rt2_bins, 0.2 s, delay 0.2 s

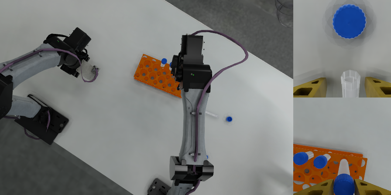R 440 -61 172, 32 11 -94, 35 -94 1, 20. L 242 299 12, 0 0 -100, -100 -3 0, 39. Camera 211 -50 971, 8 5 -100, 55 -84 0

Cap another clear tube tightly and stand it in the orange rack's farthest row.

0 128 128 128 128 127 128 232 129 128 134 128 129 129 230
